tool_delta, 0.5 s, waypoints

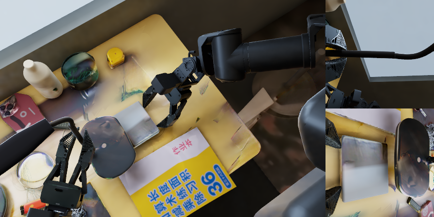R -40 948 282, -55 75 -38, -56 1 83, 71. L -187 693 169, 19 2 98, 98 7 -19, 15. Camera 954, 0 95 31, 100 0 0

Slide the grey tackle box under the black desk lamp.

R534501529499500500501 L500500500500500500485
